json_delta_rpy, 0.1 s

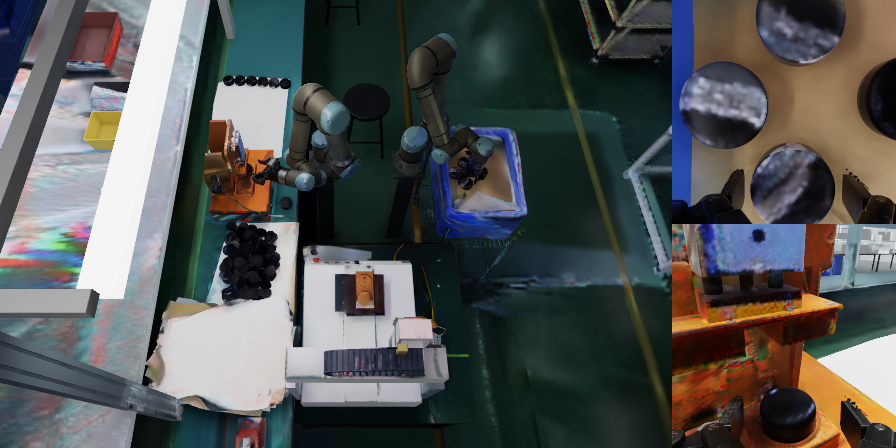R 139 -525 177, -47 -81 -34, -87 50 0, 73. L 118 484 20, 0 0 -100, 0 100 0, 75. Camera 1319 -154 1963, -45 0 -89, 0 100 0

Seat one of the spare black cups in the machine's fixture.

{"left": {"grip": 0.82}}
